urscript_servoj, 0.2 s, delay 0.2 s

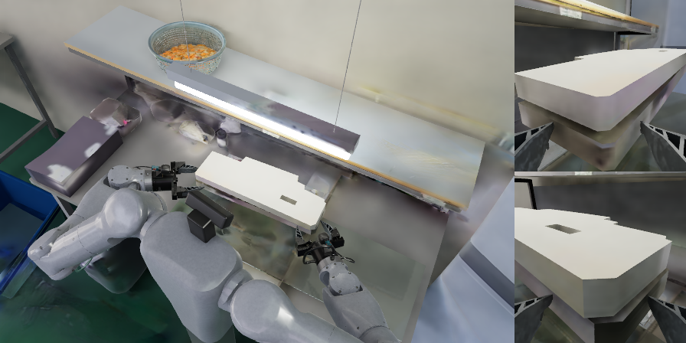R joints 15 -8 -57 -126 64 -22 2, 366 -96 222, 59 77 -22, 79 -61 0, 74. L joints -36 56 50 -113 -46 -7 -57, 292 293 212, 74 -66 -12, -67 -75 -1, 72. Camera -257 -386 1325, 49 39 -78, 62 -78 0
servoj([0.2699, -0.1373, -1.0031, -2.1966, 1.1226, -0.3851, 0.0356]) # right
rq_move(27) # right
servoj([-0.6345, 0.9778, 0.8736, -1.9737, -0.7997, -0.1259, -0.9986]) # left
rq_move(33) # left

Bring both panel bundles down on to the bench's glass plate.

servoj([-0.0623, -0.5425, -0.9767, -2.0541, 1.0304, -0.5665, -0.3200]) # right
rq_move(42) # right
servoj([-0.7061, 0.8658, 1.0089, -1.7432, -0.6593, -0.1863, -1.0177]) # left
rq_move(46) # left
